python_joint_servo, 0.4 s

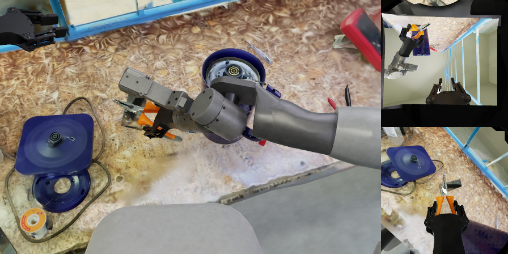R joints 105 31 -102 -106 97 46 -15, 460 69 119, 46 48 -75, 87 -39 29, 56. L joints -115 73 95 -87 99 -33 49, 510 233 333, 52 -78 -34, 84 55 0, 29. Camera 19 6 803, 52 -2 -85, 0 -100 3
right.servo_j([1.836, 0.543, -1.776, -1.852, 1.692, 0.805, -0.265])
right.gripper.move(0.056)
left.servo_j([-2.003, 1.271, 1.663, -1.513, 1.736, -0.570, 0.863])
left.gripper.move(0.029)

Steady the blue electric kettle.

right.servo_j([1.781, 0.546, -1.767, -1.847, 1.815, 0.781, -0.385])
right.gripper.move(0.049)
left.gripper.move(0.030)
